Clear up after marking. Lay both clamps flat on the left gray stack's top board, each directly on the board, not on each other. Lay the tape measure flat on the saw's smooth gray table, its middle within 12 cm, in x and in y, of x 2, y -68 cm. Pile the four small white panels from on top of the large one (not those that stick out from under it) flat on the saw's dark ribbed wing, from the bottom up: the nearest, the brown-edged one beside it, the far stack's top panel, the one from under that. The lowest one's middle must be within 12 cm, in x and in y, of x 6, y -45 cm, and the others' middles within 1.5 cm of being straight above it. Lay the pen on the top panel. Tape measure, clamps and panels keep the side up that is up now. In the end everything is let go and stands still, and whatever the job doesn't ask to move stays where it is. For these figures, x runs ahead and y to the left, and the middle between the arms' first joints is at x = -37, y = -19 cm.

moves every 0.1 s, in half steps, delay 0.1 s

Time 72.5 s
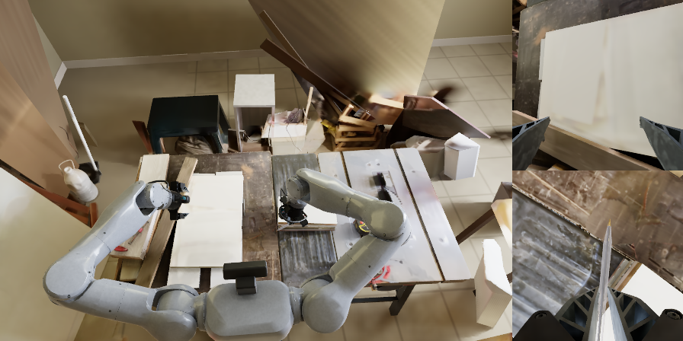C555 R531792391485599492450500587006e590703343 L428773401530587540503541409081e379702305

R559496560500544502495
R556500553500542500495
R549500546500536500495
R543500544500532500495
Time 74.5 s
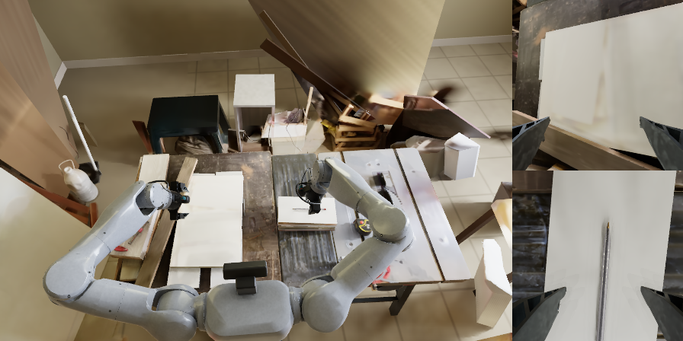C555 R549792407482598498493501600078e593707342 L428773401530587540503541409081e379702305

R505410507
R507408505
R505424507
R503440506
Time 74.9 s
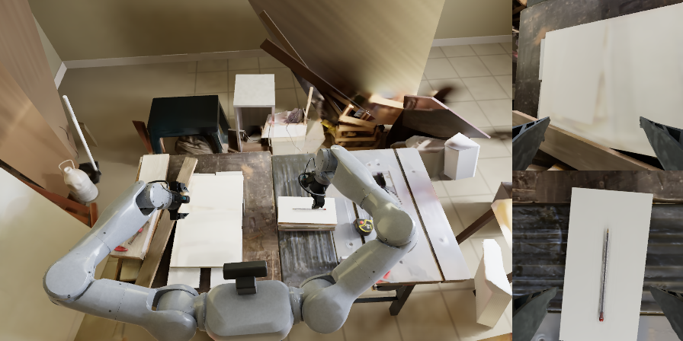C555 R550776407482598499493500600082e593703339 L428773401530587540503541409081e379702305

R502468502
R500486502e492484499
Re492486501
hold
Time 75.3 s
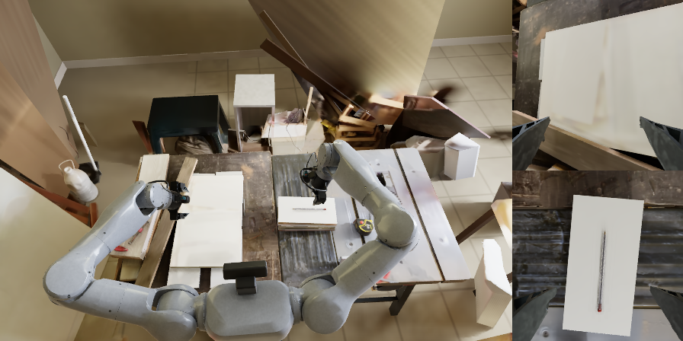C555 R550772408482598500494499600082e592700338 L428773401530587540503541409081e379702305

hold
hold
hold
hold
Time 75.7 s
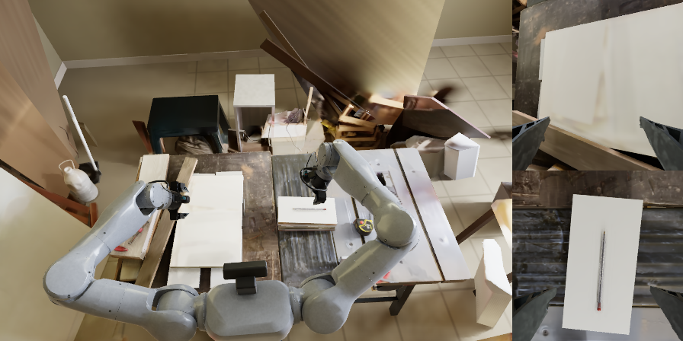C555 R550772408482598500494499600082e592700338 L428773401530587540503541409081e379702305

hold
hold
hold
hold
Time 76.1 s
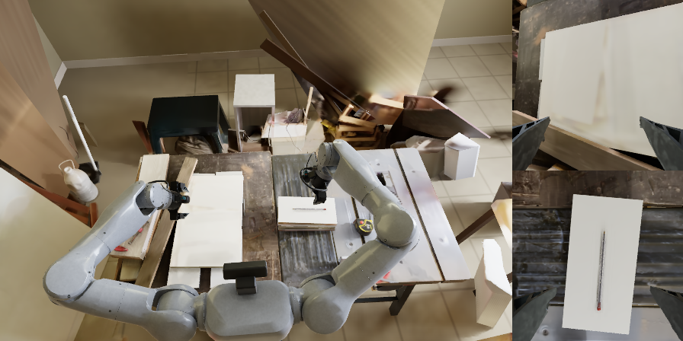C555 R550772408482598500493499600082e592700338 L428773401530587540503541409081e379702305

hold
hold
hold
hold
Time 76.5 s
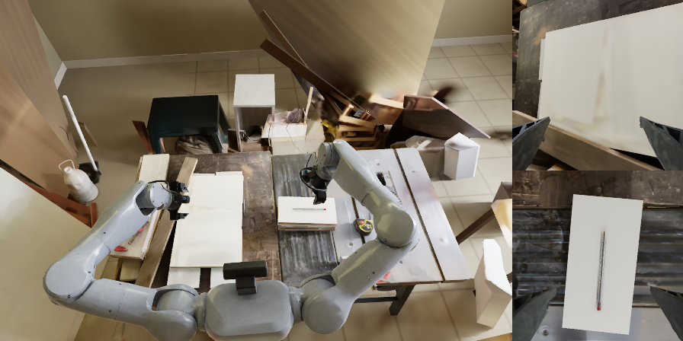C555 R550772408482598500493499600082e592700338 L428773401530587540503541409081e379702305

done
